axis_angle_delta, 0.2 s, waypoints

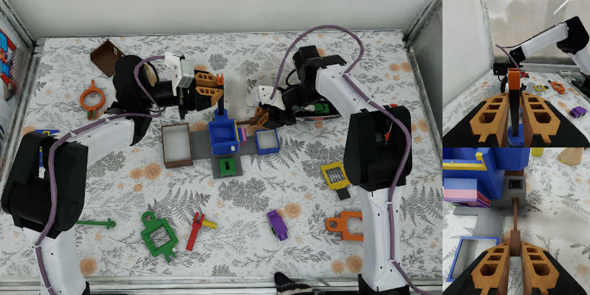R 455 -103 33, -10 71 -69, 99 14 0, 12. L 442 7 204, 12 -99 -1, -99 -12 2, 14. Camera 5 -2 845, 42 0 -91, -1 -100 -1

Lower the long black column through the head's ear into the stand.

right position: -0.3 -0.1 0.0; rotation: -0.54 0.80 0.24 1.2; gripper: 0.0
left position: 0.2 0.1 -1.8; rotation: 0.29 0.92 0.27 0.8; gripper: 1.2
